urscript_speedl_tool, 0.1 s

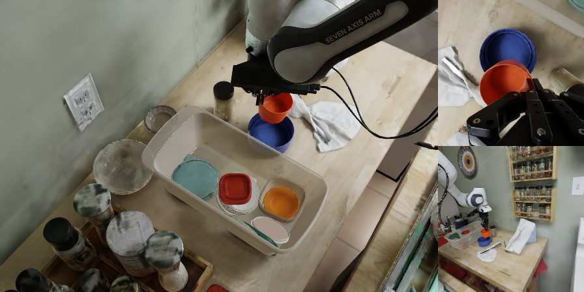R 93 748 582, -1 100 0, -99 -1 17, 4. Camera 869, 0 85 52, 100 0 0

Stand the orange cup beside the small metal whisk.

speedl(in_tool([-0.075, 0.059, -0.003, 0.04, 0.02, 0.34]), a=5)
rq_move(255)
